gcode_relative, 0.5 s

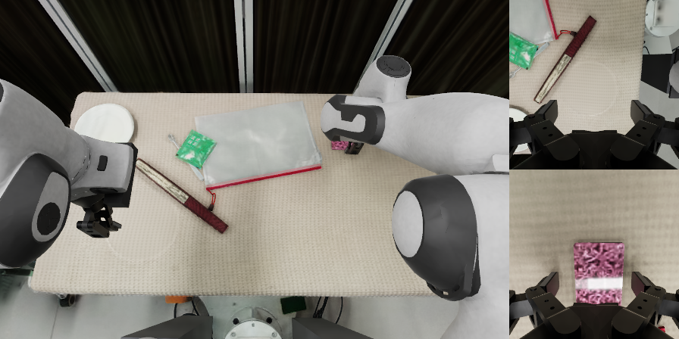R 619 -273 18, 1 1 -100, -100 1 -1, 85. L 333 251 298, 0 -3 -100, -100 -1 0, 85. Camera 184 -1 864, 36 0 -93, 2 -100 0

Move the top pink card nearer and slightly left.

T1 G91 G1 X-0.2 Y-0.4 Z-0.5
